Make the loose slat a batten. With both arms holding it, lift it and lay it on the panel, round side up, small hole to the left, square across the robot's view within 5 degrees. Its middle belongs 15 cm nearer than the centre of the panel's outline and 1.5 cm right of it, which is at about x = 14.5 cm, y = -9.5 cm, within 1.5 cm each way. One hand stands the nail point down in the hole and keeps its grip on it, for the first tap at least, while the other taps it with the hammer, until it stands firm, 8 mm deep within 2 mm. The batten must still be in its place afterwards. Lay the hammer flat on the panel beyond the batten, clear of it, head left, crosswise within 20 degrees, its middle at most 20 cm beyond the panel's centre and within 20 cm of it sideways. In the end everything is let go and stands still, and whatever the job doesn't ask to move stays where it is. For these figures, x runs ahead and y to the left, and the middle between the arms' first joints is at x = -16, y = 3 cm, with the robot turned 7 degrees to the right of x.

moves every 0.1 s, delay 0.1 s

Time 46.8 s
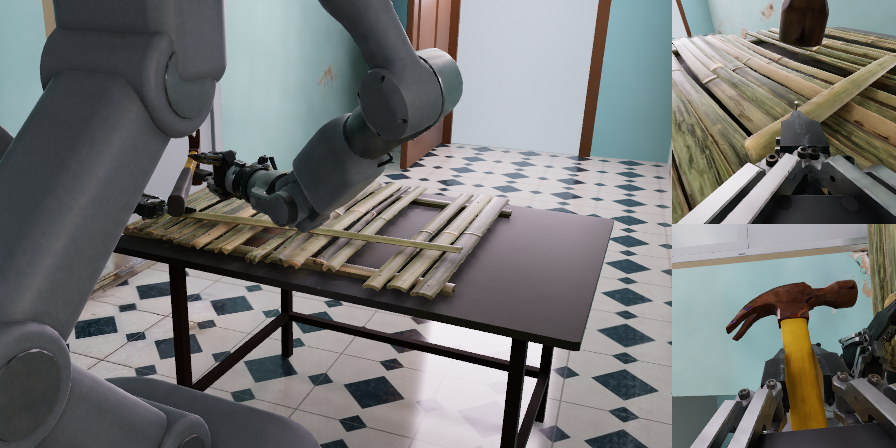C519 R429582574424495565499600507025e521533461 L429612588587524543545498411001e338528499

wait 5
R500534500 L500501500
R500569500 L500502500
R500559500
R500525501
R502481499498500497490
R502447496497500497490
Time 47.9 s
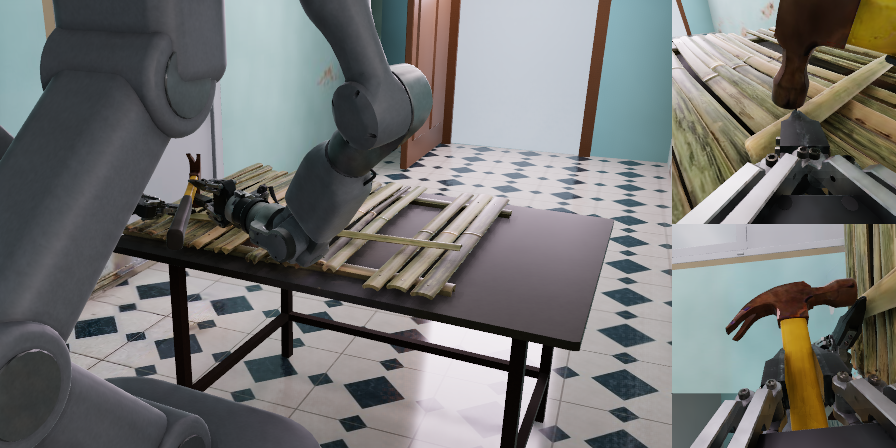C519 R428594575424493565498600509025e514537467 L429613588587524543545498411001e338528499

R502451496e515486470
R498472500503500502490e499497487 Le505502497
Le504502497
R500502499
hold
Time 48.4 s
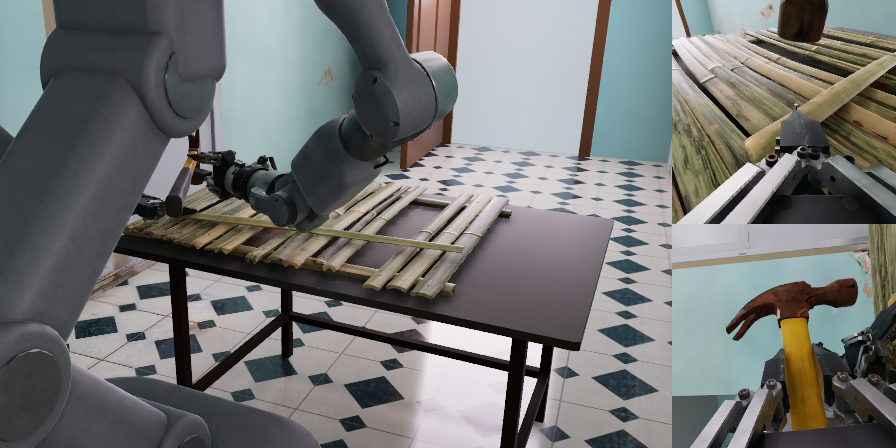C519 R429582574424494565499600507025e520533459 L430613588587523543545498411001e339528499

hold
hold
hold
hold
hold
R507503506501495493490 L500500499500500500522
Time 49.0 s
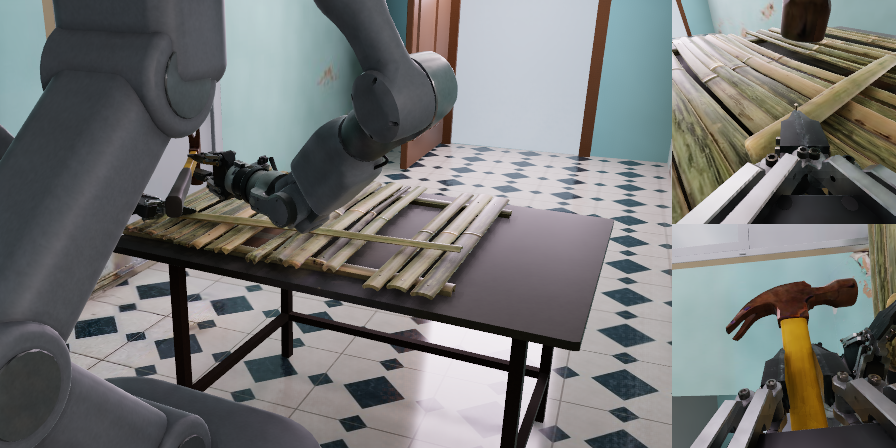C519 R429582574424494565499600508025e520532460 L429613588587524543545498411001e339528499

R514506513501490487490 L500500499500500500522
R522505520503489484490 L500500500500500500516
R521502521504489484490 L500500500500500500505
R518504518504489484490 L497498499
R519504518505489485490 L495496498
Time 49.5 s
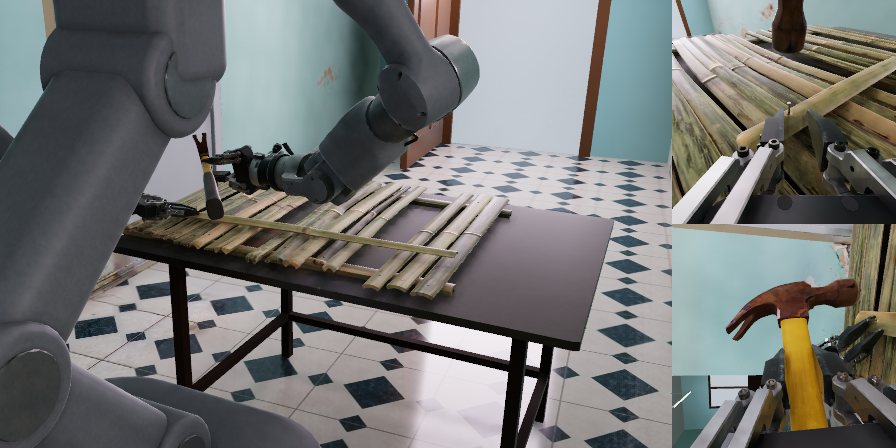C519 R436586579415511551520597512025e529529469 L429613588587523543545498411022e339528498

R520505518505489485490 L491492496e499496491
R521506519505489484490e522484536 L489489495e498494488
R521506519506489485490e522482538 L481485492
R521507519507488485490 L475481489
R514504512504493491490 L483487493
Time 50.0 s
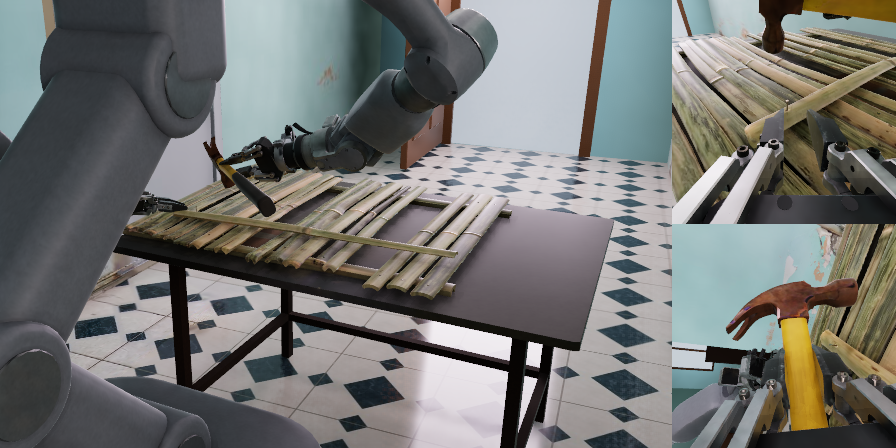C519 R444589586411530535541587528025e538523484 L423608584587524543545497411022e336524493

R513502513504494492490 L484486492
R514506512506491489490e511484528 L479480489e492485484
R514504514505494492490e511484525 L481486491e497489484
R516502516506493491490 L493493499
R517507514507490488490 L501496501
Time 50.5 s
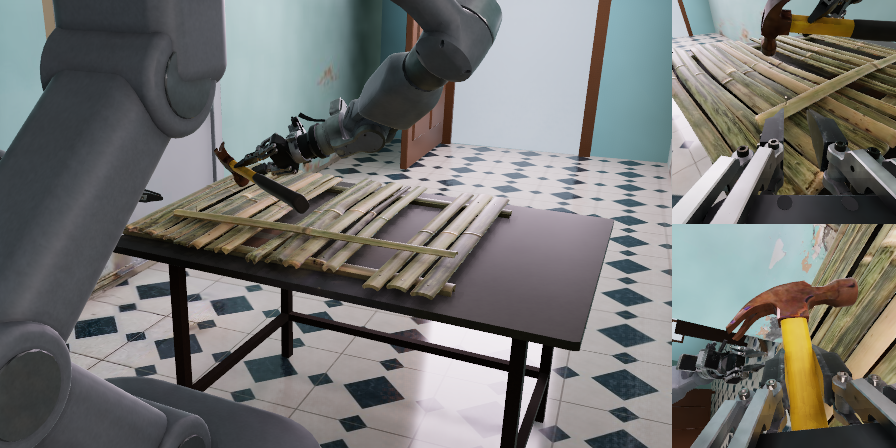C519 R450592592413541526549577541025e542517497 L413602580587524543545498411022e332517488

R520506520509490487490 L501498501
R521504522511490488490 L501498501
R521505520511489488490e504482529 L501498501e510505494
R521506520511489488490e502482528 L501498501e512505493
R522506521512489489490 L500498503
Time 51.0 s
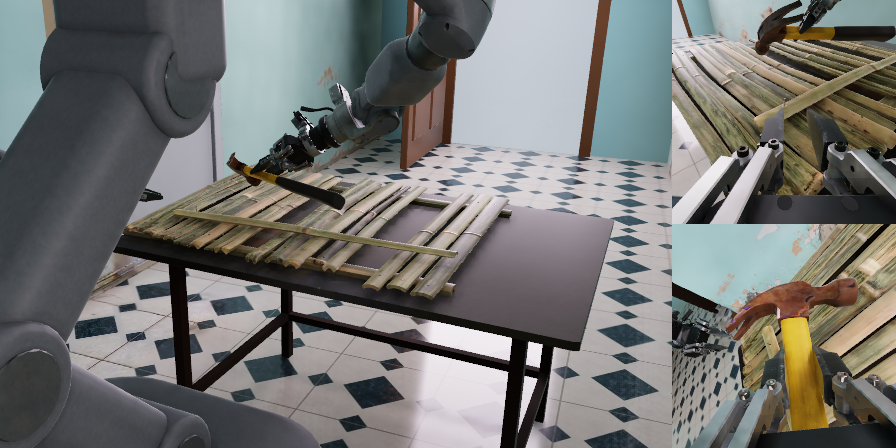C519 R458596598419555517552557563025e543511509 L414602579587524543545497411022e333518486

R521506521512490490490
R522507520512490490490
R522506520512489491490
R522505521513489491490 Le509504495
R522505522514490491490 Le508504495
